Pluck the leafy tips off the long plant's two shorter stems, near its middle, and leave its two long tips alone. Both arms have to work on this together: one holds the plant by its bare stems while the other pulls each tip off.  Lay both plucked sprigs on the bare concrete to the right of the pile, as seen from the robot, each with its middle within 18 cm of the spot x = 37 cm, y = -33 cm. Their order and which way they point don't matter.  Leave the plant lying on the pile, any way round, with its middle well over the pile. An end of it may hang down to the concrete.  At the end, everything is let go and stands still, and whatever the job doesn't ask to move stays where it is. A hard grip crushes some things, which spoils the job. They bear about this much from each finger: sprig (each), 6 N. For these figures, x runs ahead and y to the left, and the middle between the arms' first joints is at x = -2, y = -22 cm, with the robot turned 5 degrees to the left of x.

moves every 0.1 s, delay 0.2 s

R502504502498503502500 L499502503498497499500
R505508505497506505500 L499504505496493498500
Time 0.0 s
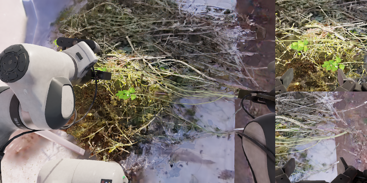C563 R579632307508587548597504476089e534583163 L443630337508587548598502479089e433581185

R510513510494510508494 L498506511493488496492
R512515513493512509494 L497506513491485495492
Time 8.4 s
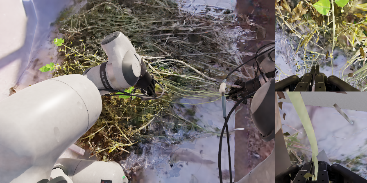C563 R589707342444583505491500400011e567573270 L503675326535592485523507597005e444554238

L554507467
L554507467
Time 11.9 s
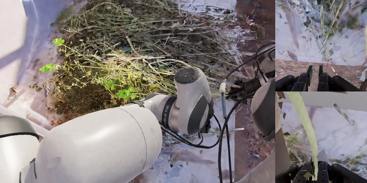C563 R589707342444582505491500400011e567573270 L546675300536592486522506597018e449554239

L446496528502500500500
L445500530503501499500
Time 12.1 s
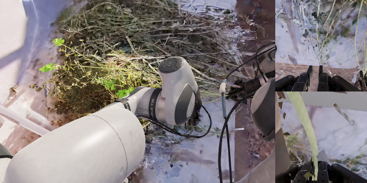C563 R589707342444582505491500400011e567573270 L535672306536593488522504598018e445554233

L445501530504501499500
L445502529503500500500
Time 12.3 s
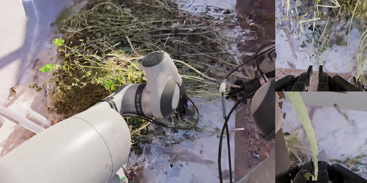C563 R589707342444582505491500400011e567573270 L524672313537593490522502597018e443555230

L446501529502500500500
L447501530503501499500
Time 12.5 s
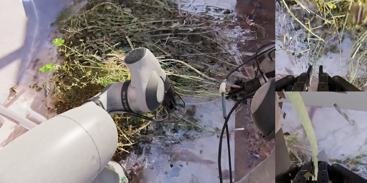C563 R589707342444582505491500400011e567573270 L512672319537593493522499598018e442555229

L446501530503501499500
L446501529503500500500
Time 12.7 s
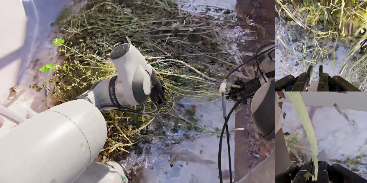C563 R589707342444582505491500400011e567573270 L501672326538593495522497597018e442555230

L446501529502500500500
L447502531503501499500
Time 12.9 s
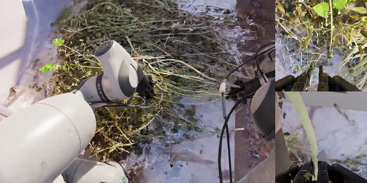C563 R589707342444582505491500400011e567573270 L490672332538593497522494597018e441555231

L447502531
L447502531502501499500
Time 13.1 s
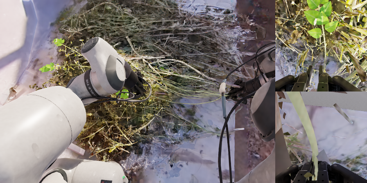C563 R589707342444582505491500400011e567573270 L479673339538592500522491597018e441554235

L451501528
L455501526
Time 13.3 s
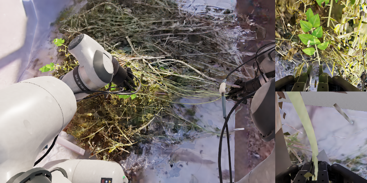C563 R589707342444582505491500400011e567573270 L467673345539592501522490597018e440553240

L464501521
L469500519
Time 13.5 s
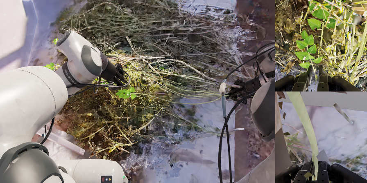C563 R589707342444582505491500400011e567573270 L458673350539592502522489597018e439553245

L479500512
L484500509
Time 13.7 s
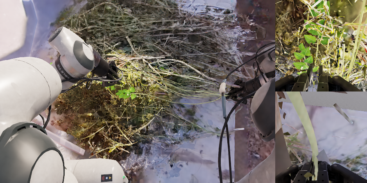C563 R589707342444582505491500400011e567573270 L451673355539592501523489597018e438553250

L493500503
L497501501
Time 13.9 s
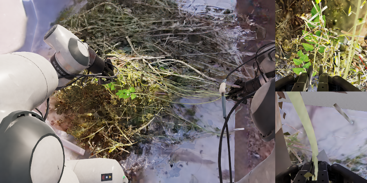C563 R589707342444582505491500400011e567573270 L448673357539592501523489597018e437553252

hold
hold
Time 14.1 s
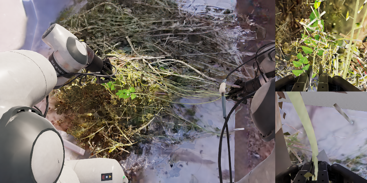C563 R589707342444582505491500400011e567573270 L447673357539592501523489597018e437553253

hold
L501503498502500500500
L501506498503501499500
L501506498503500499500
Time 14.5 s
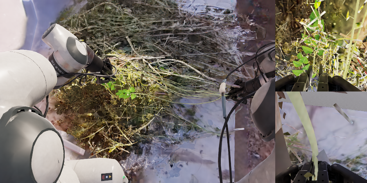C563 R589707342444582505491500400011e567573270 L447674357539592501523489597018e437553252

L501505498502501499500
L501505499503501499500
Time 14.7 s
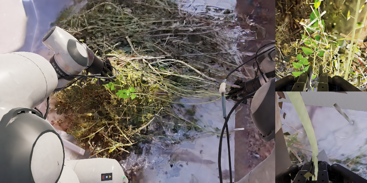C563 R589707342444582505491500400011e567573270 L447675356540592503523487596018e437553252

L502505498503501498500
L501506498503501498500
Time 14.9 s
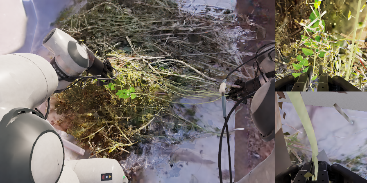C563 R589707342444582505491500400011e567573270 L447676356540592504524485596018e437553252

L501506499503501499500
L501505499503500499500
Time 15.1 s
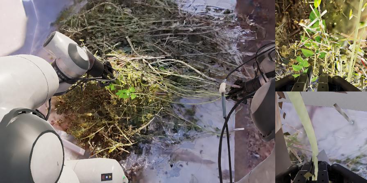C563 R589707342444582505491500400011e567573270 L447677356541591505525483595018e437553252

L502506499503500499500
L502506499504501498500
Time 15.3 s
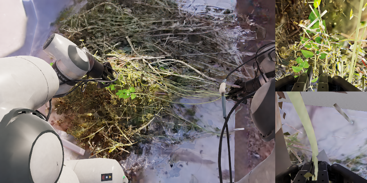C563 R589707342444582505491500400011e567573270 L447679356541591507525481595018e437553252

L502505499503501499500
L502506499503501499500
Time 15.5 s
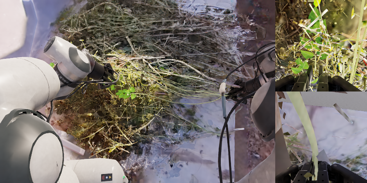C563 R589707342444582505491500400011e567573270 L448680356542590509526479594018e437553252

L502505500503501499500
L502506499503500498500
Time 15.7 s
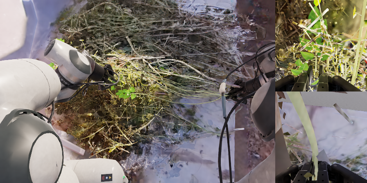C563 R589707342444582505491500400011e567573270 L448681355543590510527477594018e437553252

L502507499503501499500
L502506501503501499500
